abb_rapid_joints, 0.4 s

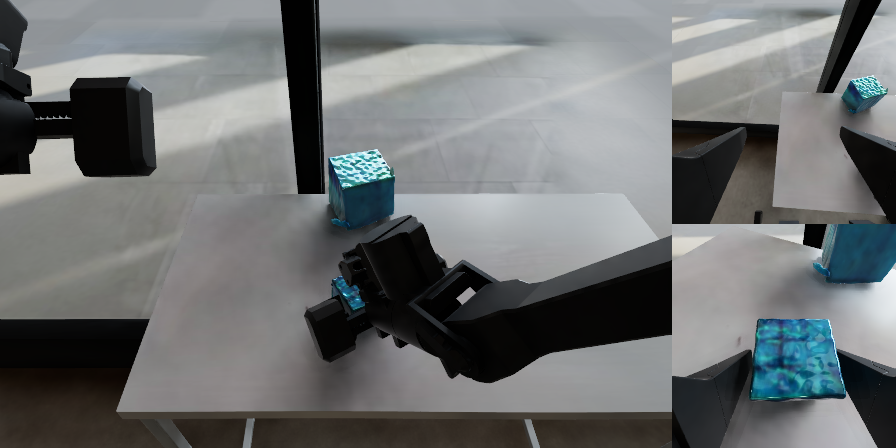R joints 36 110 48 20 9 7, 381 -5 36, 68 30 -67, 42 -91 1, 73. L joints 0 70 74 -45 0 1, 353 250 307, 76 0 -65, -1 -100 -1, 86. Camera 55 49 495, 71 -5 -70, -7 -100 0
T_ROB_R: MoveAbsJ [36.5,110.0,47.5,20.1,9.1,7.4], vmax, fine, tool0;
T_ROB_R: g_MoveTo 73.1;
T_ROB_L: MoveAbsJ [0.1,70.1,74.2,-44.6,-0.4,0.6], vmax, fine, tool0;
T_ROB_L: g_MoveTo 85.8;

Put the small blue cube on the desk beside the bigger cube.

T_ROB_R: MoveAbsJ [37.1,100.8,45.2,13.1,9.5,7.8], vmax, fine, tool0;
T_ROB_R: g_MoveTo 81.7;
T_ROB_L: g_MoveTo 86.0;
